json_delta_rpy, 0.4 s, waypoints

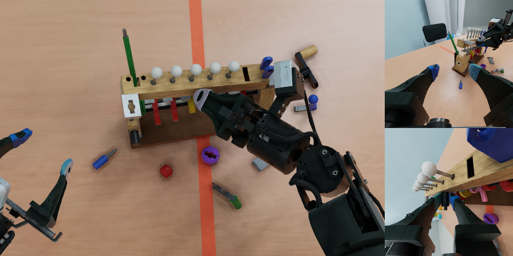R 323 -8 132, 64 72 -29, 6 -42 -91, 14. L 256 201 151, 78 -61 -10, -62 -78 -7, 59. Camera 40 25 918, 30 -2 -95, -6 -100 0

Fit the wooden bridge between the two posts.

{"right": {"position": {"x": -1.3, "y": 1.9, "z": -8.3}, "rotation": {"roll": -4.1, "pitch": -0.3, "yaw": 0.1}, "grip": 0.00}, "left": {"position": {"x": 0.0, "y": 0.1, "z": 0.1}, "rotation": {"roll": 0.1, "pitch": 0.0, "yaw": 0.0}, "grip": 0.65}}
